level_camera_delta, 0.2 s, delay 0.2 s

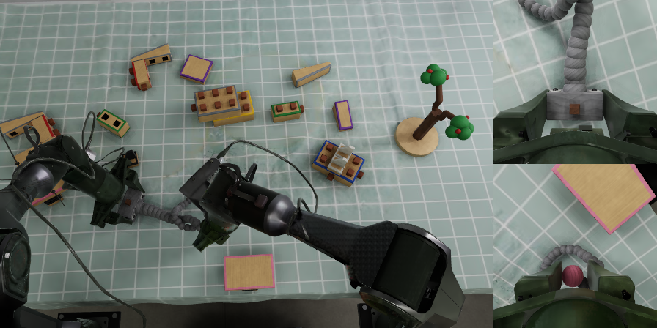R -45 784 193, -7 100 5, -65 -1 -76, 29. L -242 836 250, 34 93 -10, -28 0 -96, 63. Camera 856, 0 93 38, 100 0 0

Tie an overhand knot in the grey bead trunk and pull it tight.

R559488496499502497471 L500500500500500500459
